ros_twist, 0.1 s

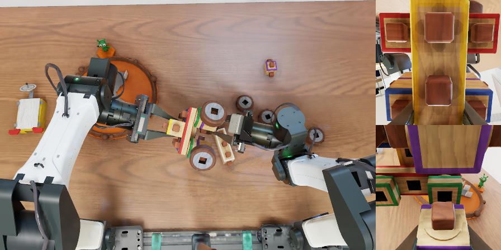R 271 -28 158, 28 95 -12, 93 -24 29, 31. L 244 69 222, -12 -91 -40, 92 -25 29, 31. Camera 23 33 887, 32 0 -95, -1 -100 0

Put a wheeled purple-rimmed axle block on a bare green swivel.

right_twist: {linear: {x: 0.005, y: 0.004, z: -0.005}, angular: {x: 0.00, y: 0.00, z: 0.00}}
right_gripper: {position: 0.000}
left_twist: {linear: {x: 0.000, y: 0.000, z: 0.000}, angular: {x: 0.00, y: 0.00, z: 0.00}}
left_gripper: {position: 0.000}
